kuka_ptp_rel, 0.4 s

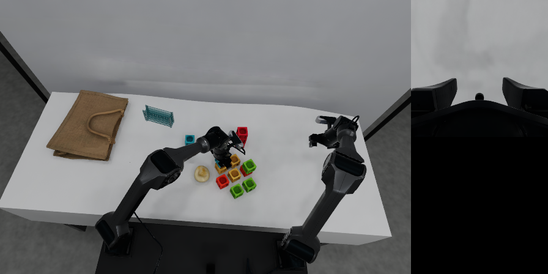R joints -29 129 -97 7 53 -25, 443 -481 131, 17 -1 -99, 4 100 0, 69. L joints -44 139 -107 0 56 13, 358 -52 88, 9 -11 -99, 84 55 1, 44. Camera -121 2 1101, 50 2 -86, 7 -100 2

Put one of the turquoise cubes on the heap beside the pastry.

R: GRIP(70.2)
L: PTP_REL {A1 0.00, A2 0.68, A3 0.32, A4 -0.01, A5 -1.02, A6 0.01}
L: GRIP(27.9)
